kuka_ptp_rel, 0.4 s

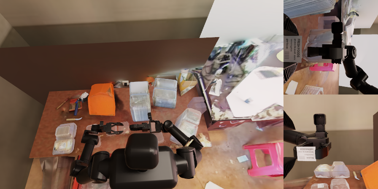R joints -19 -32 45 -93 -112 50 15, 309 92 306, 1 100 0, 0 0 -100, 51. L joints 7 40 -8 -91 28 -14 -80, 318 165 276, 0 -99 -17, -100 0 1, 48. Camera -36 -8 1497, 49 -1 -87, -5 -100 -2

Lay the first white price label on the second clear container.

R: PTP_REL {A1 0.35, A2 -2.29, A3 -0.80, A4 -0.45, A5 -0.13, A6 1.00, A7 1.72}
R: GRIP(51.4)
L: PTP_REL {A1 -3.25, A2 2.61, A3 -1.08, A4 4.12, A5 -6.31, A6 0.85, A7 0.62}
L: GRIP(42.3)
